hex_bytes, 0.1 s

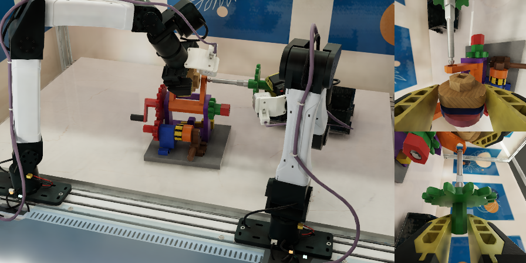R 182 572 1162, -54 -6 84, -1 -100 -8, 22. L -16 554 1163, 35 80 49, -16 56 -81, 68. Camera 756, 0 52 85, 100 0 0

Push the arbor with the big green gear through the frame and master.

800800800800800800FFF7FE7F0814800800800B65
